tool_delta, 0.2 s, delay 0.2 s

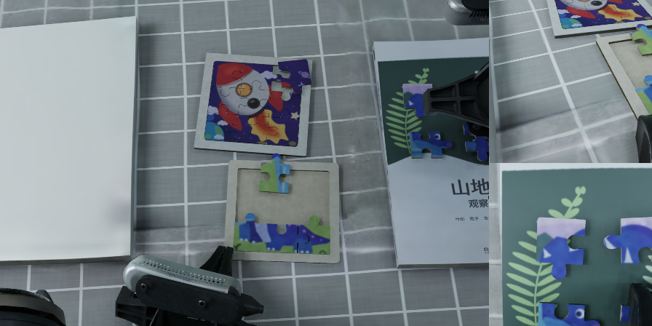R 214 678 373, -2 96 28, 100 1 4, 7. L -30 698 235, 23 42 88, 96 1 -26, 0. Camera 711, -1 90 43, 100 2 0

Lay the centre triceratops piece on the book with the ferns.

R497500506500499500495 L500500500500500500500
